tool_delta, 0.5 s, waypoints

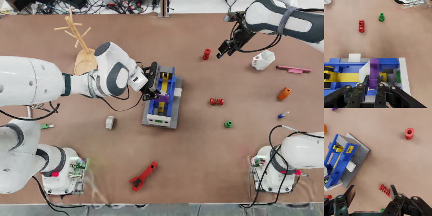R 289 764 541, -33 94 -13, 81 35 46, 70. L -26 832 369, 52 85 -9, -15 -1 -99, 17. Camera 1039, 0 94 34, 100 0 0

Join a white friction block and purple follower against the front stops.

R496501502500500498501 L502497503501501500483
